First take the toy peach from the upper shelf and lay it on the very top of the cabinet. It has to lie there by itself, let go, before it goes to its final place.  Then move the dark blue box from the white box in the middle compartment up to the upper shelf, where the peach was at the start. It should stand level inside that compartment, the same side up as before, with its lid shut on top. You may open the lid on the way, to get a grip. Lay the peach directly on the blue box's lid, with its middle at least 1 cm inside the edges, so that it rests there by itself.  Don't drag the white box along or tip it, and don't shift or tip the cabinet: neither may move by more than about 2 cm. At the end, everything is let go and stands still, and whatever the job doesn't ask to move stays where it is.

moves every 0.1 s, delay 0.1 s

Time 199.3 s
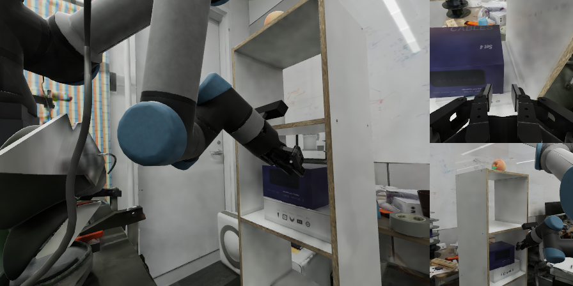C499 R548517364571562534543501410028

R506505503500500499500
R512510507500500498500
R517512510501500497500
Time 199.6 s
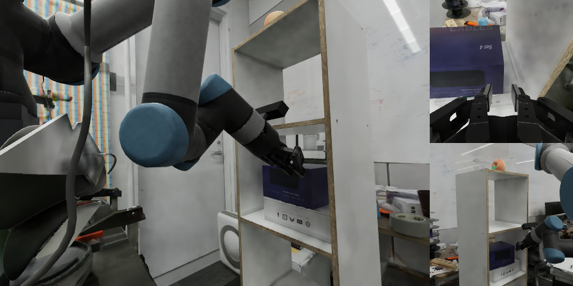C499 R549518365571561534543500410028

R518511511
R517507510
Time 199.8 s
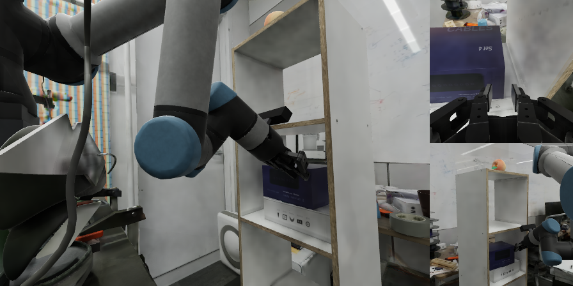C499 R552520367573559535543500410028

R514504509
R508496506501500499500
